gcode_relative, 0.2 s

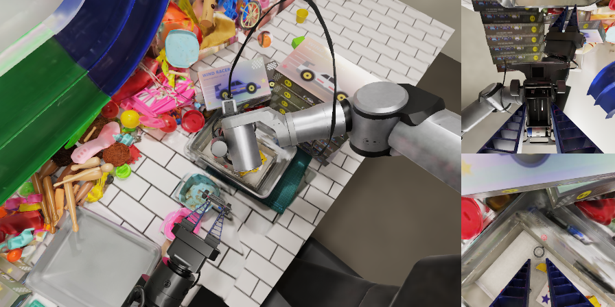R 522 -216 60, 42 -34 -84, -63 -77 0, 24. L 378 7 212, 17 -98 0, 98 17 1, 36. Camera 310 38 771, 22 -26 -94, -76 -66 1

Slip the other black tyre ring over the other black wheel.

T1 G91 G1 X0.5 Y-0.6 Z-1.5 A0.0 B0.0 C0.0 S22.9
T2 G91 G1 X0.0 Y0.0 Z0.0 A0.0 B0.0 C0.0 S0.0
